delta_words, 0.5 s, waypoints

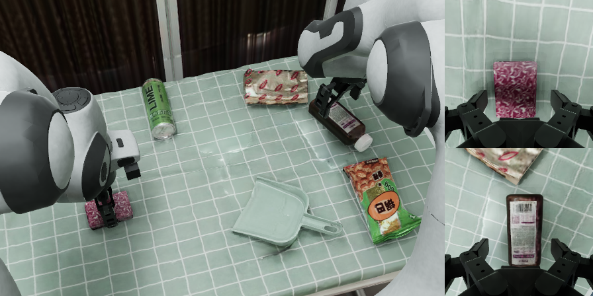R 259 940 797, -2 100 1, 81 1 59, 85. L -235 983 565, 2 100 -1, 34 -1 -94, 85. Camera 1019, 0 81 59, 100 0 0

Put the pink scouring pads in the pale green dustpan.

R right 5 up 1 away 4 tipnear 1 ccw 1 tipright 1 open 1 L down 3 away 6 tipaway 1 tipleft 1
